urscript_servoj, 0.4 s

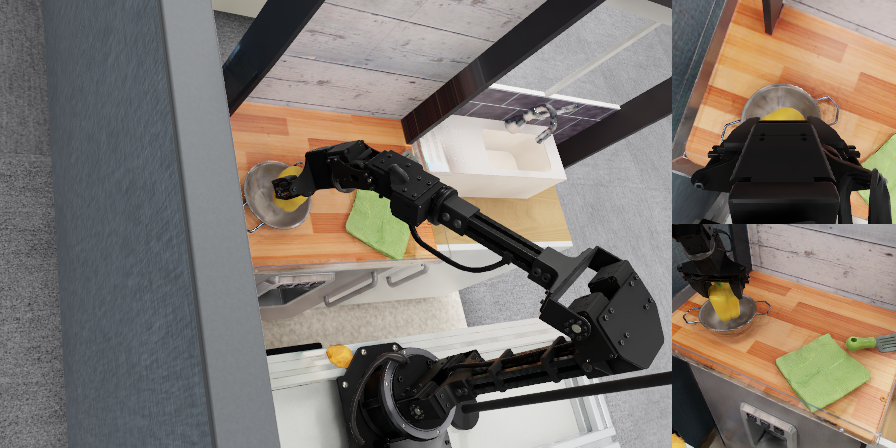R joints 26 -3 35 -8 36 12, 282 123 79, 33 10 -94, 34 -94 2, 47. Camera -2 500 700, 29 -54 -79, -19 -84 51
servoj([0.4566, -0.0508, 0.6098, -0.1469, 0.6205, 0.2045])
rq_move(41)

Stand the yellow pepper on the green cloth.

servoj([0.4662, -0.0595, 0.5895, -0.1467, 0.6335, 0.2140])
rq_move(87)
